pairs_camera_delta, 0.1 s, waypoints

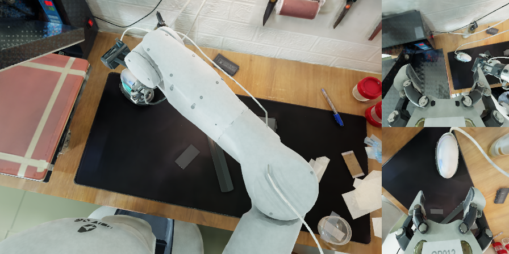R -128 -111 704, -26 9 96, 64 -73 24, 97. L -315 -292 502, 19 -22 96, 94 33 -11, 126. Camera 774, 0 -31 -95

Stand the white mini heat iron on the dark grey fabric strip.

R: position x=-6 y=-10 z=+0 rotation rx=-0.4 ry=+0.2 rz=+0.4 grip=+1
